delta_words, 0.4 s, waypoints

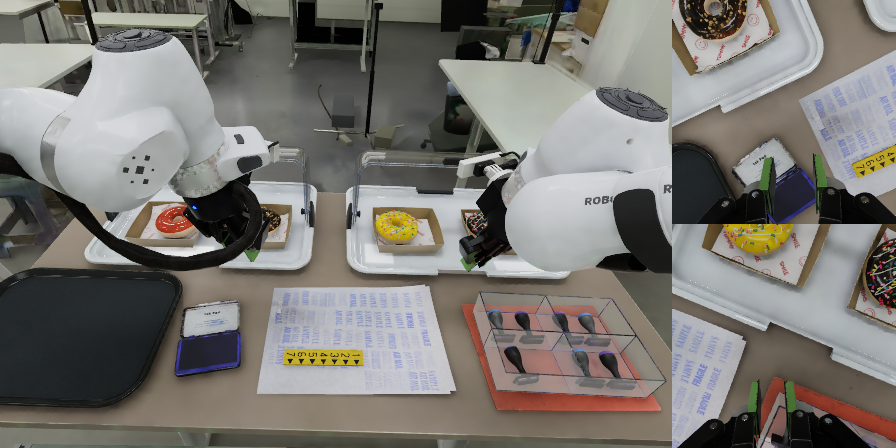R 255 463 477, -14 95 30, 92 1 39, 24. L -139 431 458, 14 97 20, 93 -6 -36, 38. Camera 573, 2 63 78, 100 -3 0

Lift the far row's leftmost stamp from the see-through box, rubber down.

R right 41 up 1 near 54 tipnear 14 cw 17 tipleft 4 open 1 L right 58 up 15 near 61 tipnear 13 ccw 6 open 1
